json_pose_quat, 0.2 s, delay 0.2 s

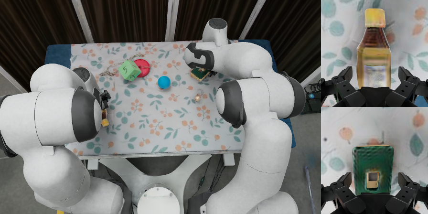R 642 -146 28, -2 0 -100, -61 -79 1, 85. L 396 338 39, 7 5 -100, -55 84 0, 85. Camera -30 22 1121, 38 2 -92, 9 -100 2
{"right": {"position": [0.642, -0.146, 0.028], "rotation": [0.002, 0.946, -0.325, -0.010], "gripper": 0.085}, "left": {"position": [0.396, 0.338, 0.039], "rotation": [0.043, -0.285, 0.957, 0.015], "gripper": 0.085}}

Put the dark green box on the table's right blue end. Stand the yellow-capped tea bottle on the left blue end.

{"right": {"position": [0.645, -0.144, 0.018], "rotation": [-0.001, 0.944, -0.330, 0.001]}, "left": {"position": [0.400, 0.338, 0.027], "rotation": [0.041, -0.292, 0.956, 0.012]}}
